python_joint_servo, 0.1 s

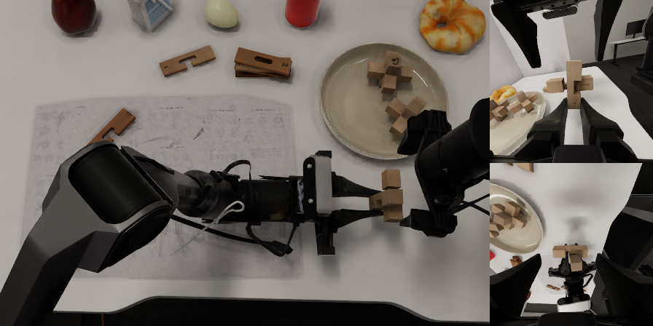R joints 20 85 -56 10 57 105, 257 -185 154, 5 18 -98, -100 2 -5, 91. L joints -48 134 -62 46 -64 -4, 254 -152 81, 7 -99 -16, -99 -4 -17, 19. Camera -1 26 859, 37 0 -93, 4 -100 1
right.servo_j([0.348, 1.482, -0.976, 0.178, 1.003, 1.827])
right.gripper.move(0.091)
left.servo_j([-0.846, 2.338, -1.090, 0.799, -1.113, -0.074])
left.gripper.move(0.019)

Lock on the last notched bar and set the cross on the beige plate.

right.servo_j([0.385, 1.483, -0.996, 0.156, 1.029, 1.852])
left.gripper.move(0.006)
